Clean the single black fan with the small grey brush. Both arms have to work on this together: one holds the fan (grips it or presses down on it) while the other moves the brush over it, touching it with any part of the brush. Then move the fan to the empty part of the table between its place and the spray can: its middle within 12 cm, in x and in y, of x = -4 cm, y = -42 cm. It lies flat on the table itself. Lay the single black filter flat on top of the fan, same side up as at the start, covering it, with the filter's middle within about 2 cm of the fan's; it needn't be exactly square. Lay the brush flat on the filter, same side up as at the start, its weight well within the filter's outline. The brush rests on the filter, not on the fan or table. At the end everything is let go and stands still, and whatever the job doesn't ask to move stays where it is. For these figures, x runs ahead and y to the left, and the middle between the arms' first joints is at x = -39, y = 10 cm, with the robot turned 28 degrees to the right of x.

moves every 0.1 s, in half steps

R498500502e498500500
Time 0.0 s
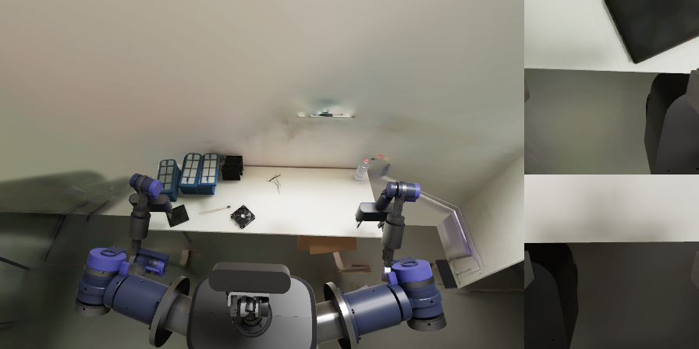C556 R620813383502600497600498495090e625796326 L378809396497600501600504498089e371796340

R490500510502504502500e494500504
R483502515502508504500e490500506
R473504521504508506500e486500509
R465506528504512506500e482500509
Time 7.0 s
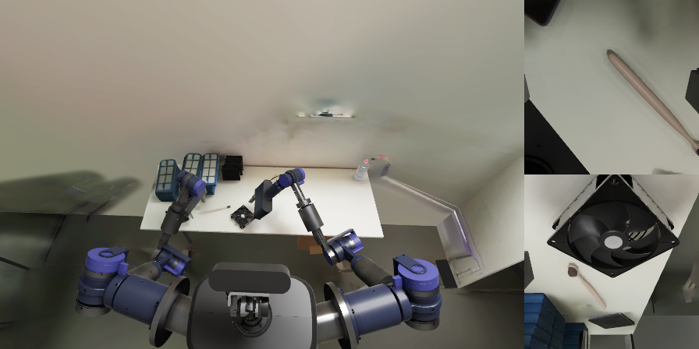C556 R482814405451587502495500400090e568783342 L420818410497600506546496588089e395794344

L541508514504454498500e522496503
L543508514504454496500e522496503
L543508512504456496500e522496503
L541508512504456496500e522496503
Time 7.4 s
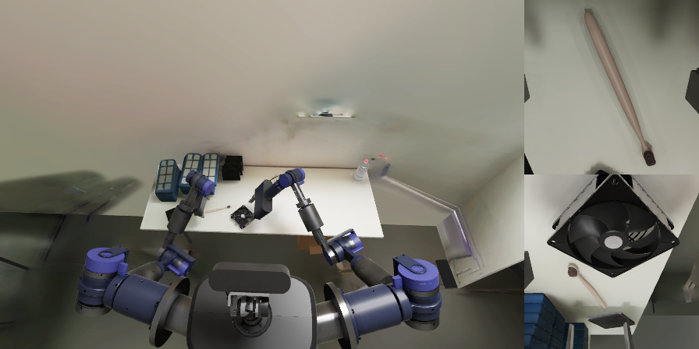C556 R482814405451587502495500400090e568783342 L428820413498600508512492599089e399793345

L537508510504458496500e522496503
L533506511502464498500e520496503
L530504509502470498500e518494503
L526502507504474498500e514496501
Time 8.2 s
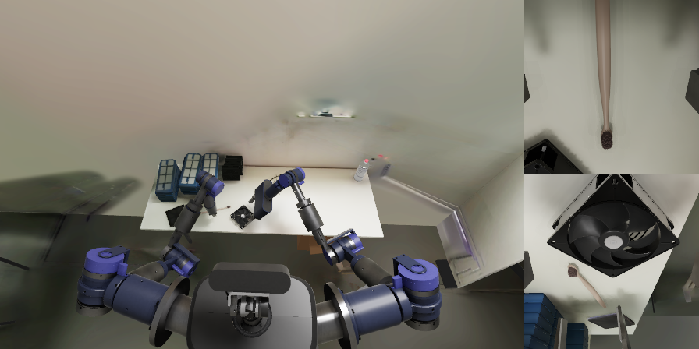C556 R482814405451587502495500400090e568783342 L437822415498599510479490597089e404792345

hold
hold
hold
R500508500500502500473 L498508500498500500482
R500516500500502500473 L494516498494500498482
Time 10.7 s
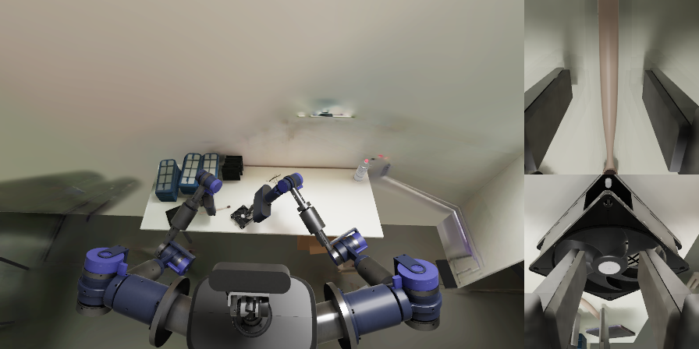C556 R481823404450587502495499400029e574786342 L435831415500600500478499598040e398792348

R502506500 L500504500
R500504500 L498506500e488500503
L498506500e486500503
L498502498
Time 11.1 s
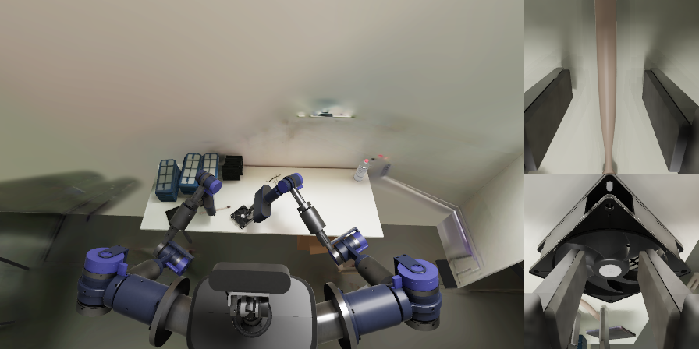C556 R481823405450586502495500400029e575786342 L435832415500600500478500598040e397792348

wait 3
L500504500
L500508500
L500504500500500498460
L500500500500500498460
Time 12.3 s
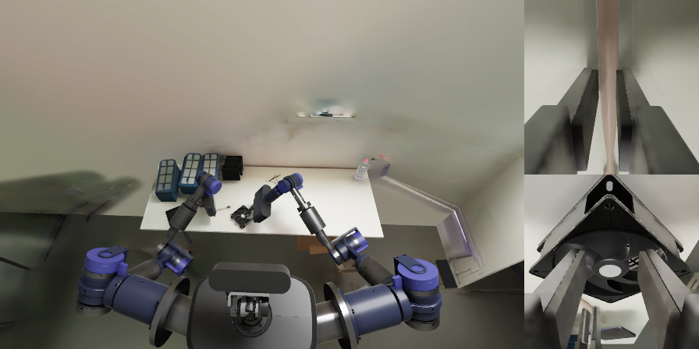C556 R481823405450586502495500400029e575786342 L436832415500600500478500598010e397792348

R500506500 L500482496
L500488498
L500488500
R500502500 L500486498
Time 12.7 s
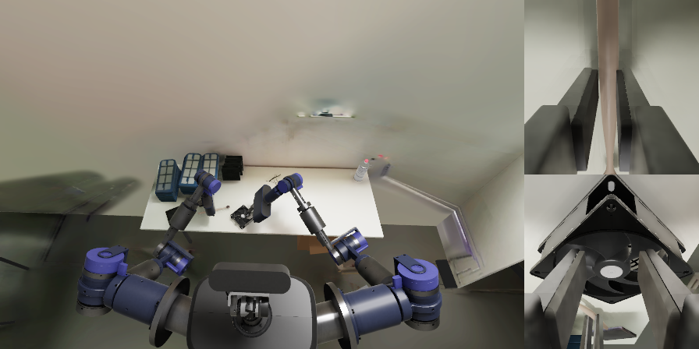C556 R481823405450586502495500400029e575786342 L435829414500600500478500598010e397792348

R500504500 L500486498
L500488498
R500504500e508498508 L500488498
Re510498508 L500488498
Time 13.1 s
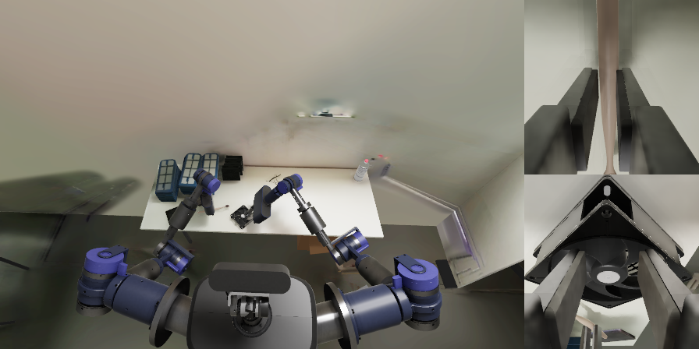C556 R481824404450586502495499400029e575786343 L434827414500600500478500597010e397791349

R502504500 L500490498
L502490498
R500502500 L500490500
L500492500
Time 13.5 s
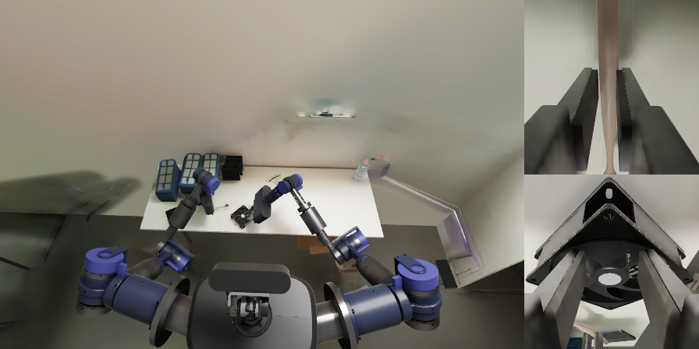C556 R481825405450587502495500400029e576786343 L434825413499600500478500597010e397791349

L500494500
R500502500 L500494498
L500494498
L500496500
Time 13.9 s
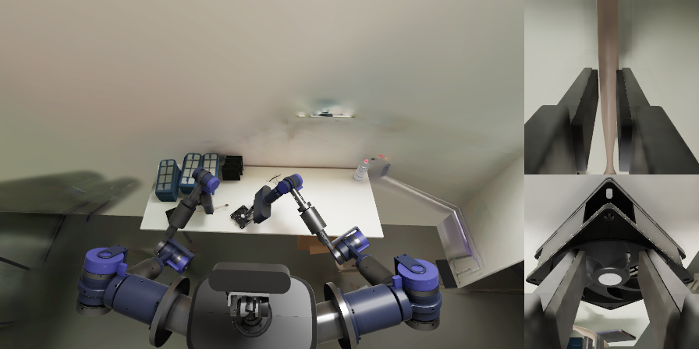C556 R481825405450586502495500400029e576786343 L434824413499600500478500597010e398791350

R500502500 L500496500
L500494500
R500502500 L500494500
L500494500
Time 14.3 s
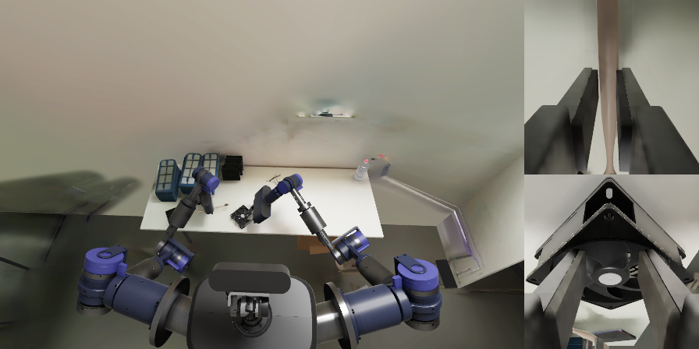C556 R481825405450586502495499400029e576786343 L434823413499600500478500597010e398790350

R500502500 L502494498
L502496498
L500496500
R500502500 L500494500
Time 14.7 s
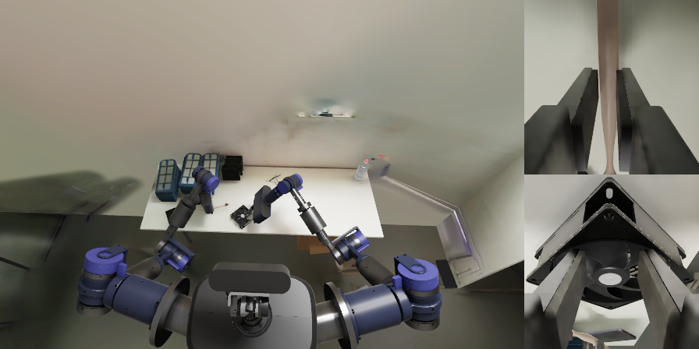C556 R480825405450586502495500400029e576786343 L434822413499600500478500597010e398790350

Re508498508 L500494500
Re508498508
hold
hold
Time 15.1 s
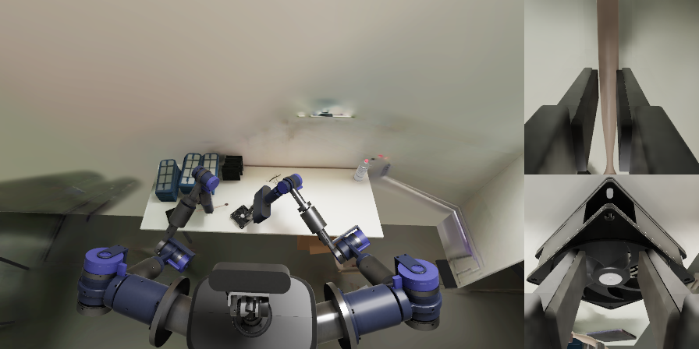C556 R480825405450586502495500400029e577786344 L434821413499600500478500597010e398790351

hold
hold
hold
hold
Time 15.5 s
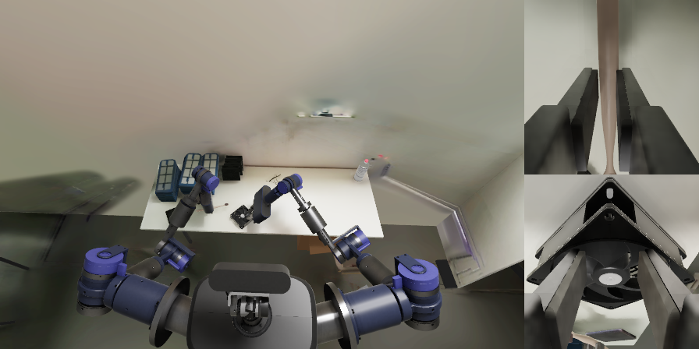C556 R480825405449586502495500400029e577786344 L434821413499600500478500597010e398790351

hold
L504496504504508504491e500498502
L515488517517530511491e498498502
L529480529531552521491e496496502
L545472530537566528491e496496502
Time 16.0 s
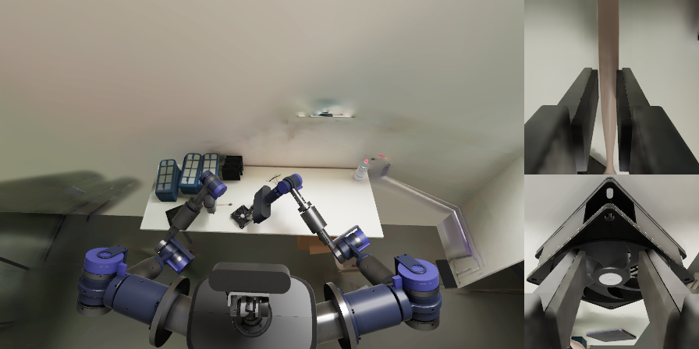C556 R480825405449586502495500400029e577786344 L440817417492598517507483598010e399789351

L557470521535570530491e498496502
L555472514529560527491e498498502
L536482506519540519491e498498500
L514494501508516508491e498500500
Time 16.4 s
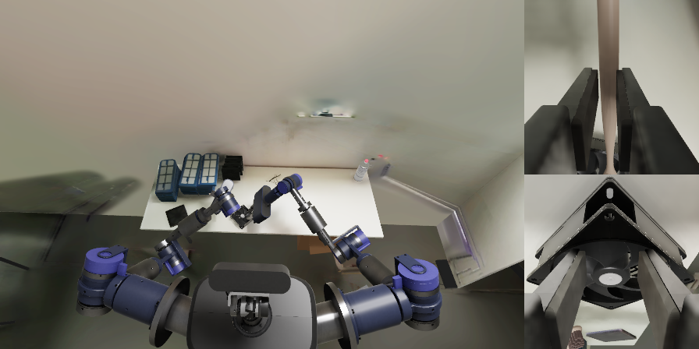C556 R480825405449586502495500400029e577786344 L449813419487591539545471584010e398789351

hold
hold
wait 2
R500502500 L502512500
L502522500
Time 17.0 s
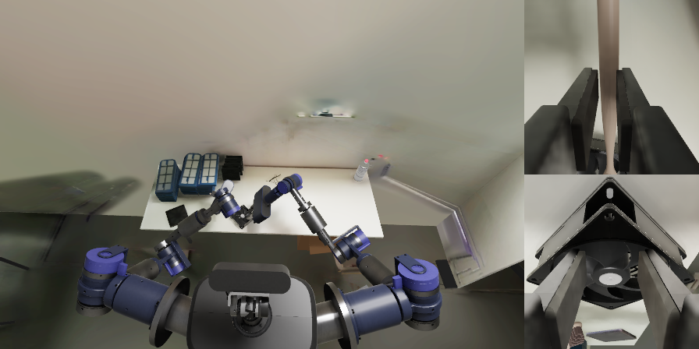C556 R480825405449586502495500400029e577786344 L450813419487591539546470584010e398789351

L502526498
L502526500
L506522498
L512516493
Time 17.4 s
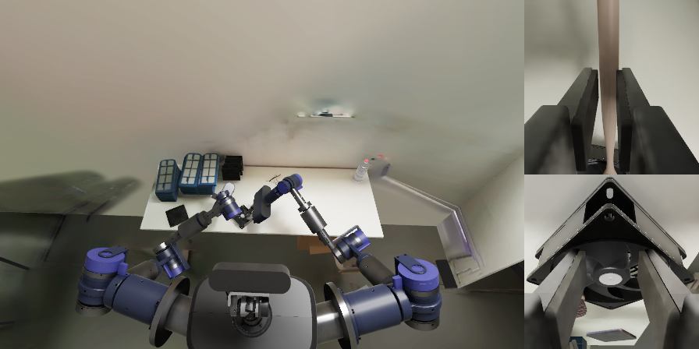C556 R480825405449586502495500400029e577786344 L450819419487591540546470584010e397790349

L520508491
L524504489
L523502487
L523502487
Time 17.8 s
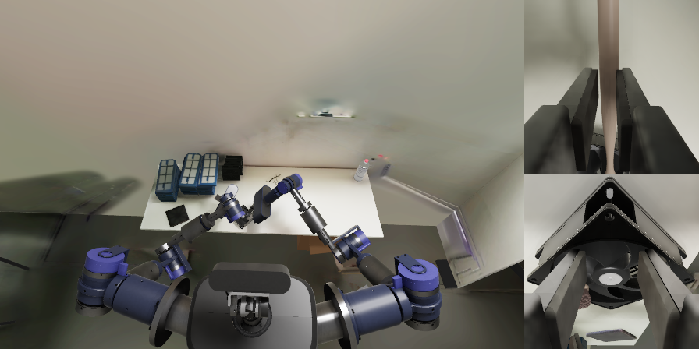C556 R480825405449586502495500400029e577786344 L454819418486591540545470584010e400791348

L522502489
L518500491
L498500498
L480502503
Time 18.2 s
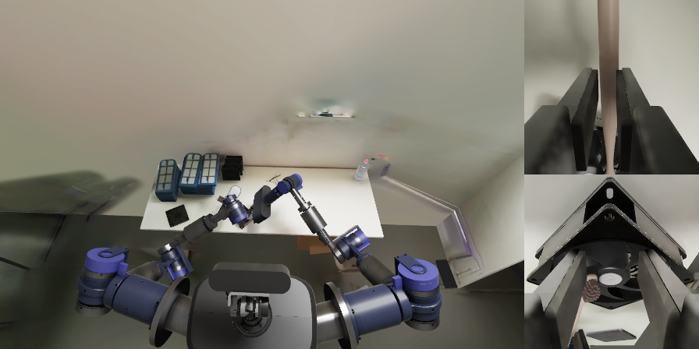C556 R480825405449586502495500400029e577786344 L456820416487591540545470584010e401791348

L474502505
L474502505e474498509
L474502505e474498509
L474500507
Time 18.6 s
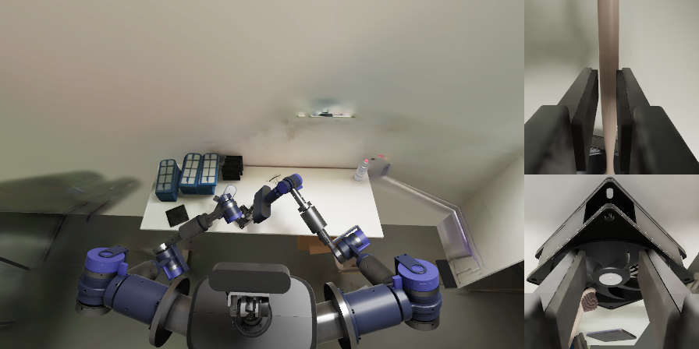C556 R480825405449586502495500400029e577786344 L451820417487591540545470584010e396791348

L478500505
L480502503
L498502496
L516502489
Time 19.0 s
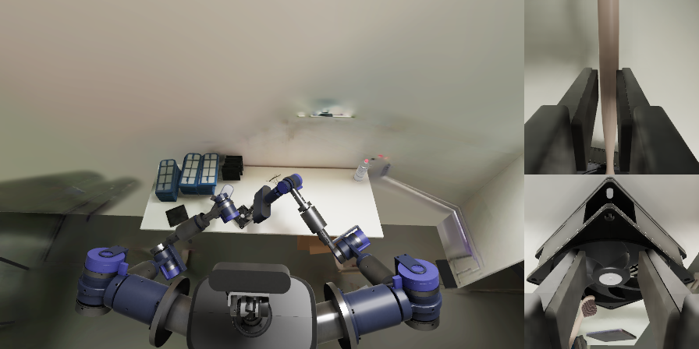C556 R480825405449586502495500400029e577786344 L449820418487591540545470584010e394791348

L521502487
L523502487
L523502485
L523500485
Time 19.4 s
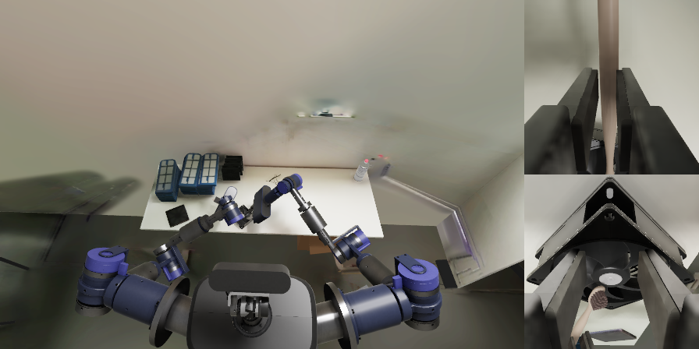C556 R480825405449586502495500400029e577786344 L453820415486591540545470584010e398791347

L521500487
L521500487
L506500494
L488502501
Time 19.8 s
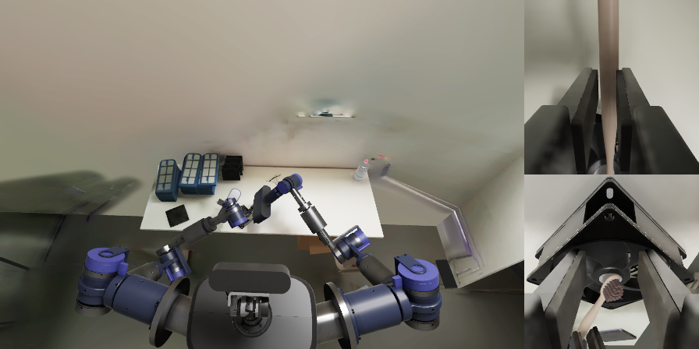C556 R480825405449586502495500400029e577786344 L456820413487591540545470584010e400791347

L478502505
L476502507
L474502507
Re506498508 L474502507
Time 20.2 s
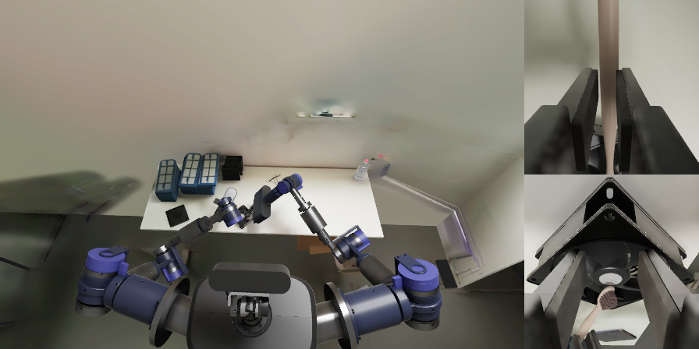C556 R480825405449586502495500400029e577786344 L452820414487591540545470584010e396792347

Re506498508 L474500505
L474502505
L486502501
L498502496
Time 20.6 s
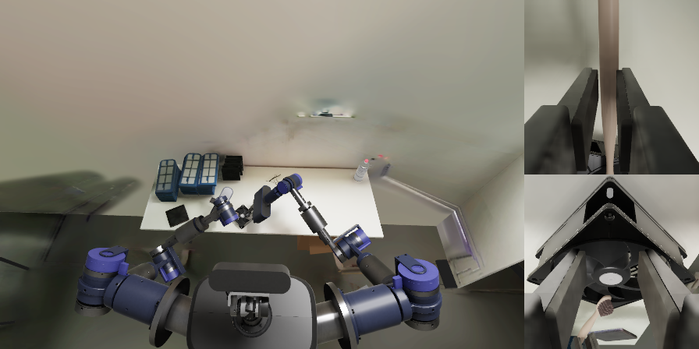C556 R480825405449586503495500400029e578786345 L448821415487591540545470584010e393792346

L510502492
L517502487
L521500485
L523500485
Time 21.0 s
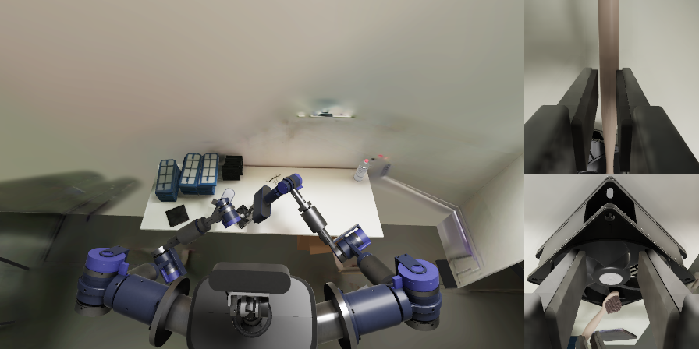C556 R480825405449586503495500400029e578786345 L450821413486591540545470584010e395793346

L523502485
L523502487
L512500493
L500500498
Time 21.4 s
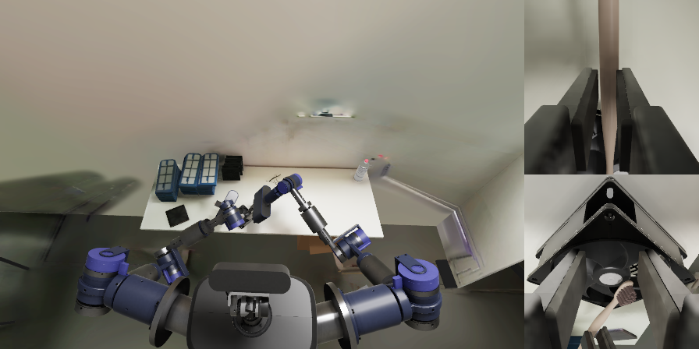C556 R480825405449586503495500400029e578786345 L454821411487591540545470584010e398793345

L486502503
L478502507
L476502509
L476500511
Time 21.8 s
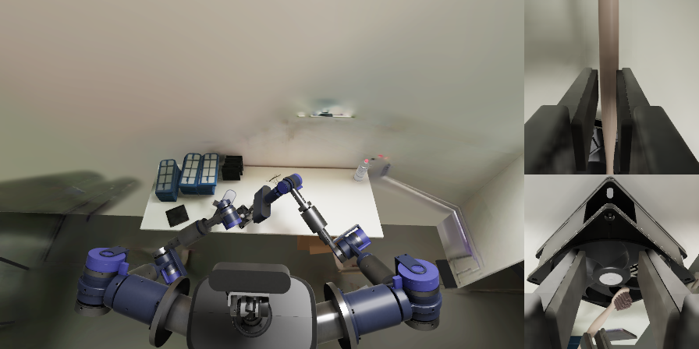C556 R480825405449586503495500400029e578786345 L451821412487591540545470584010e395793345

L474502511
L476502509
L486502505
L486500505
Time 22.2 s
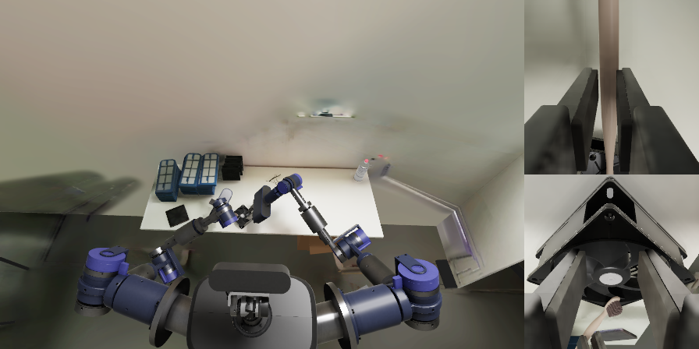C556 R480825405449586503495500400029e578786345 L447821414487591540545470584010e392793345

L484500507
L484502507
L486500505
L486498505
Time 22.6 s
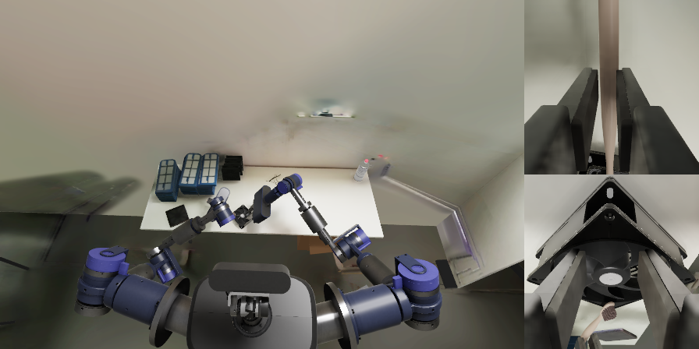C556 R480825405449586503495500400029e578786345 L444821415487591540546470584010e390793346

L486498505
L488498505
L494494502
L496492502
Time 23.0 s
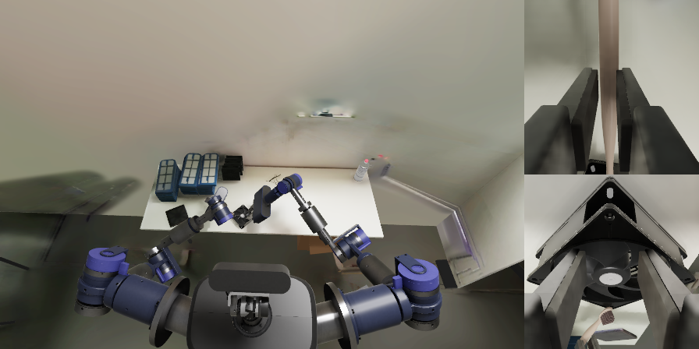C556 R480825405449586503495500400029e578786345 L442821415487591539546470584010e389793346

L498492500
L498492500
L498492502
L498494502
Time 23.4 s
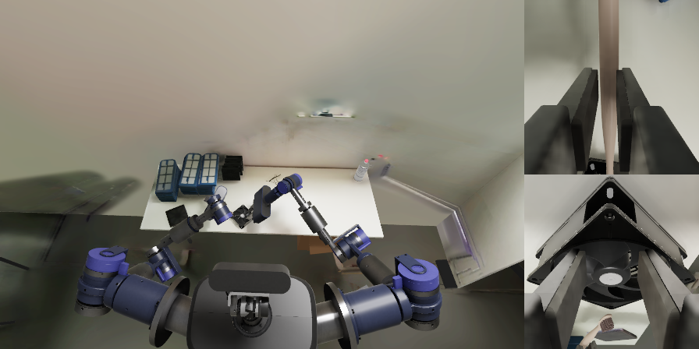C556 R480825405449586503495500400029e578786345 L441819415487591539546470584010e389793346

L498496500
L498496500
L498496500
L498494502
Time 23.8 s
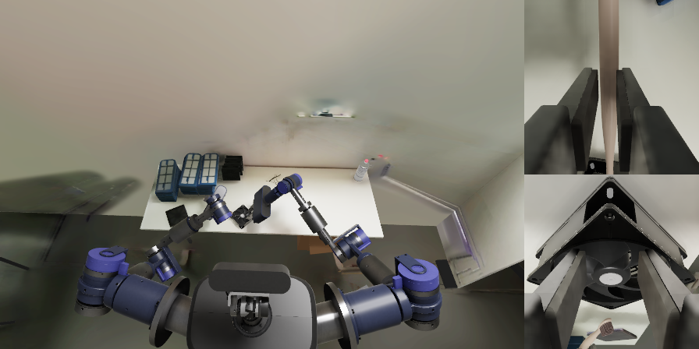C556 R480825405449586503495500400029e578786345 L441819415487591539546470584010e389792347

L498494502
L500496500
L500496500
L498496500
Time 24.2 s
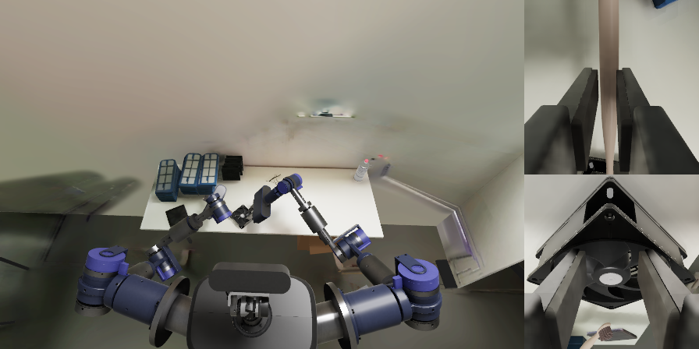C556 R480825405449586503495500400029e578786345 L441818416486591539546470584010e389792347

L498496500
L498494500
L498494500
L498496502
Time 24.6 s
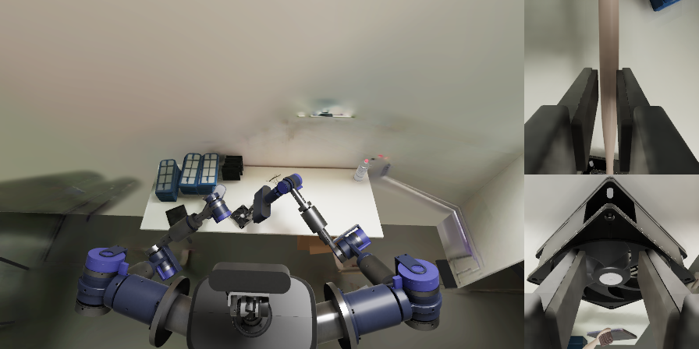C556 R480825405449586503495500400029e578786345 L440817416487591539546470584010e389792348

hold
hold
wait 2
R500490500 L496496496
R498480500 L492494494
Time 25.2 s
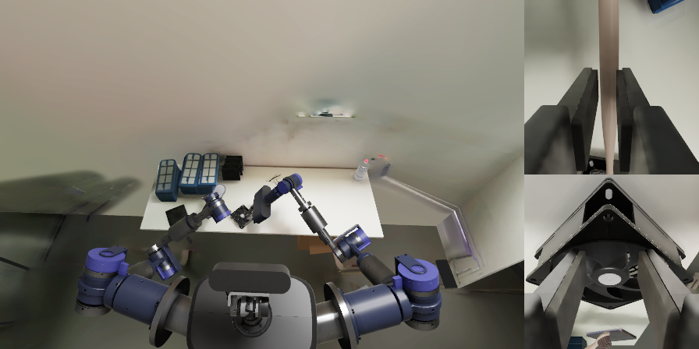C556 R480824405450586502495500400029e578785345 L440816416487591540546470584010e388792348

R488484501500500498504 L492492496
R478490501500500496500 L492492496
R472494501500498496508 L492492494
R472498501500498496507 L490492494
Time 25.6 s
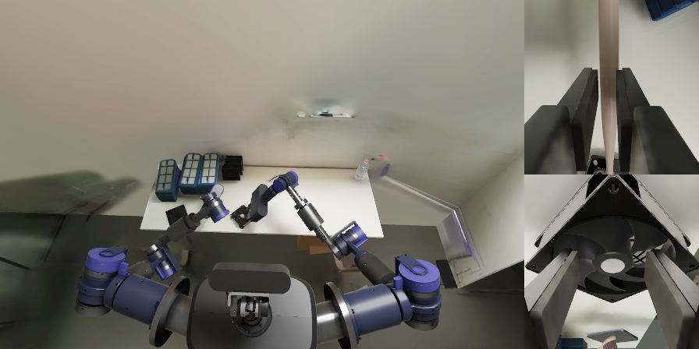C556 R477823405452588502495499400037e574782347 L438814415487591540546470584010e388792348

R474498501500500496509 L490492494
R474496501500500496507 L492492494
R472498501500500496508 L492492494
R472498503500500496507 L490492494
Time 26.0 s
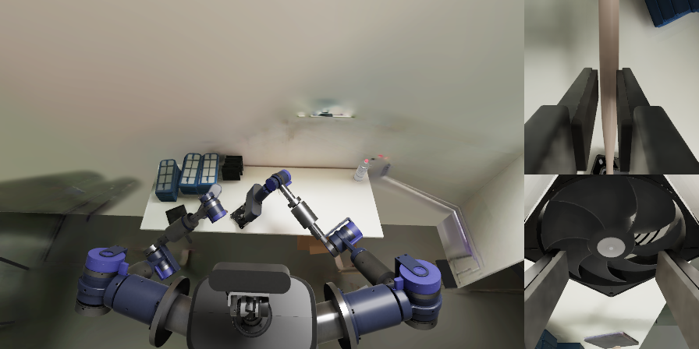C556 R472823406456590501495499400050e569779349 L436812414487591540546470584010e387792348

R474498503500500496509 L490494496
R474496501500500496507 L492494496e506504492
R474496501500500496508 L492492494e508506492
R472498501502500496507 L492492494
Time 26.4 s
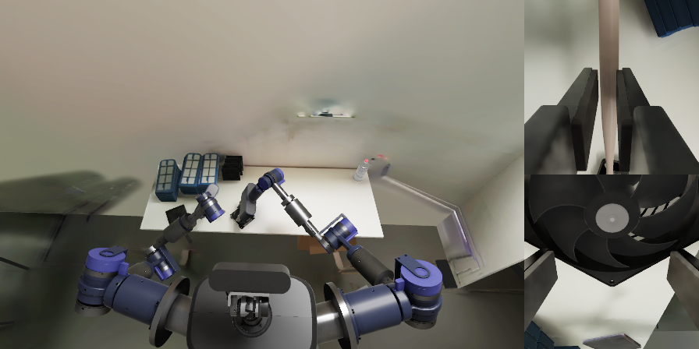C556 R467823406459591501495499400063e563774350 L433810413486591540545470584010e386792347

R472498501502500498508 L494494496
R474498501500500496507 L496496498
R478506501500500496506
R482512501
